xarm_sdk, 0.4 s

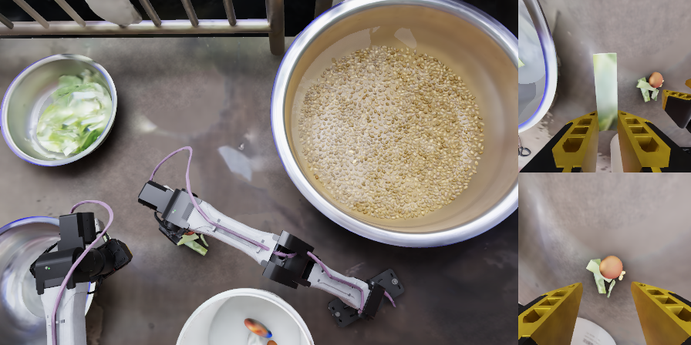R 399 21 86, 5 26 -96, 36 -91 -23, 64. L 383 184 166, 6 -2 -100, 11 -99 3, 21. Camera 192 -170 1083, 23 -5 -97, -47 -88 -7
right.set_servo_cartesian([399.2, 21.2, 86.1, -166.7, -7.7, 19.7])
right.set_gripper_position(575)
left.set_servo_cartesian([382.6, 184.3, 165.6, 178.4, -3.0, 6.7])
left.set_gripper_position(186)

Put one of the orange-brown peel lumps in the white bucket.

right.set_servo_cartesian([397.6, 24.7, 43.9, -168.0, -0.7, 17.8])
right.set_gripper_position(587)
left.set_servo_cartesian([404.1, 267.8, 207.6, 174.4, -11.9, 19.5])
left.set_gripper_position(149)
